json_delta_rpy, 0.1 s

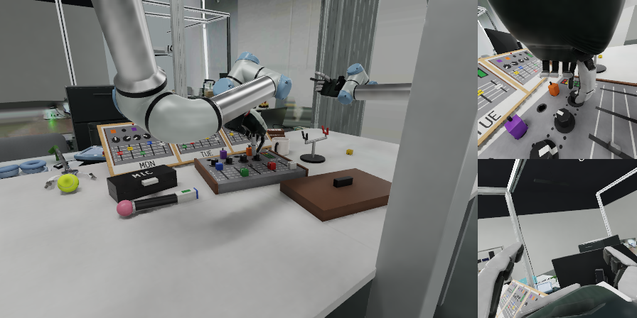R 771 -800 395, 59 71 37, 80 -53 -27, 94, tips 37 78 213, 34 190 206, 11 102 144, -14 105 142, -31 108 141. L 500 -128 74, 0 1 -100, 55 -83 -1, 41, tips -30 95 213, -33 149 214, -14 98 148, 10 103 143, 26 109 141. Camera -361 557 398, 78 -54 -31, -57 -82 0

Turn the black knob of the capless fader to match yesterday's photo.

{"left": {"position": {"x": 0.0, "y": -0.2, "z": 3.5}, "rotation": {"roll": -0.3, "pitch": 0.0, "yaw": 0.1}, "grip": 0.54}}
